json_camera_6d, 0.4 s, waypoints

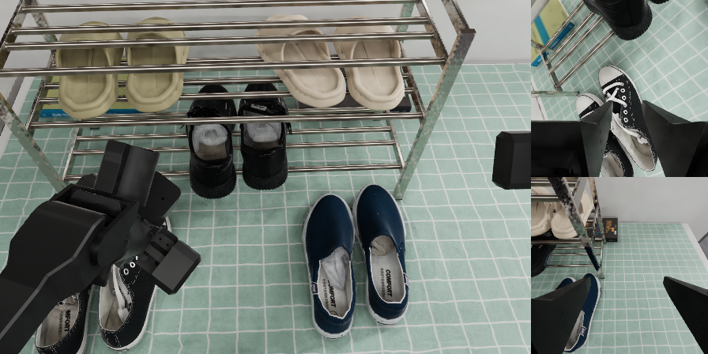R 348 -35 554, -1 -23 97, 100 -2 0, 86. L -178 80 646, -5 9 99, 79 61 -1, 34. Camera 746, 0 -58 -81
{"right": {"position": [0.348, -0.035, 0.554], "rotation": [-0.020, -0.974, -0.227, 1.000, -0.021, 0.002], "gripper": 0.086}, "left": {"position": [-0.178, 0.080, 0.646], "rotation": [0.606, -0.789, 0.100, 0.794, 0.608, -0.012], "gripper": 0.034}}

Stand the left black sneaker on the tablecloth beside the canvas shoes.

{"right": {"position": [0.348, -0.035, 0.554], "rotation": [-0.020, -0.974, -0.227, 1.000, -0.021, 0.002], "gripper": 0.086}, "left": {"position": [-0.134, 0.022, 0.653], "rotation": [0.920, -0.392, -0.021, 0.386, 0.913, -0.133], "gripper": 0.034}}
